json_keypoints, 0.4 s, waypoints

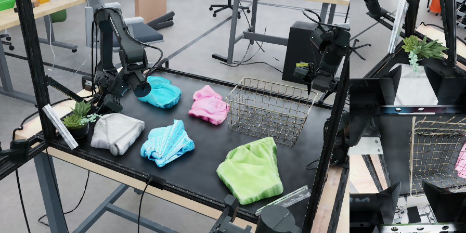R 125 -352 165, 20 15 -97, 1 99 16, 46. L -244 291 117, -40 53 -75, 78 63 3, 50. Camera -1107 -469 747, 76 41 -51, 48 -88 0
{"right": {"points": [101.1, -370.3, 281.4, 124.6, -384.4, 160.0, 125.1, -319.4, 170.5]}, "left": {"points": [-196.3, 227.5, 207.1, -216.7, 313.0, 118.2, -271.4, 268.9, 116.1]}}

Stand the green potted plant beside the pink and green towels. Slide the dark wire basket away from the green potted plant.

{"right": {"points": [109.7, -361.2, 230.7, 134.4, -372.7, 109.9, 133.6, -313.0, 119.2]}, "left": {"points": [-215.2, 259.7, 168.7, -235.9, 344.7, 79.3, -290.6, 300.8, 77.7]}}
